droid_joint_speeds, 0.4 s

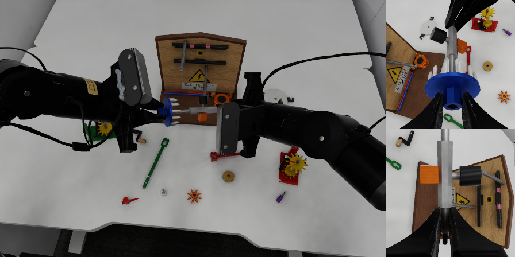R joints 30 77 -55 32 24 -103, 315 -71 264, 54 58 -61, 72 6 69, 6. L joints -35 76 -68 -21 44 55, 275 48 297, 37 -60 -71, -93 -27 -26, 16. Camera 16 -43 702, 50 5 -87, 10 -99 0

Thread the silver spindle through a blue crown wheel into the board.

[0.00, 0.00, 0.00, 0.00, 0.00, -0.01, 1.00, -0.09, 0.12, -0.07, 0.07, -0.08, -0.10, 1.00]
